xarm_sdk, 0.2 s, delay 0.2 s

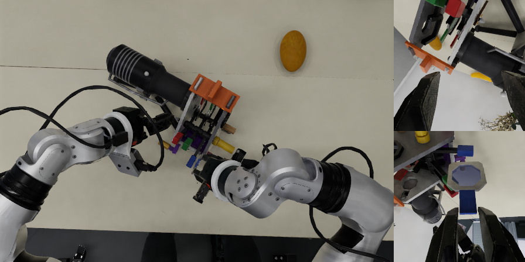R 240 9 222, 35 44 -83, -88 47 -12, 16. L 333 95 211, 48 -51 -71, 25 86 -45, 59. Camera 144 13 840, 25 1 -97, 3 -100 0
right.set_servo_cartesian([240.5, 8.9, 221.6, -171.5, 33.0, -113.5])
right.set_gripper_position(168)
left.set_servo_cartesian([332.7, 95.1, 210.5, -148.0, 32.6, -177.5])
left.set_gripper_position(611)

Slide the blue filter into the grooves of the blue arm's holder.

right.set_servo_cartesian([265.1, 5.9, 227.1, -157.8, 31.1, -107.1])
right.set_gripper_position(0)
left.set_servo_cartesian([332.8, 95.4, 210.5, -148.0, 32.6, -177.5])
left.set_gripper_position(620)
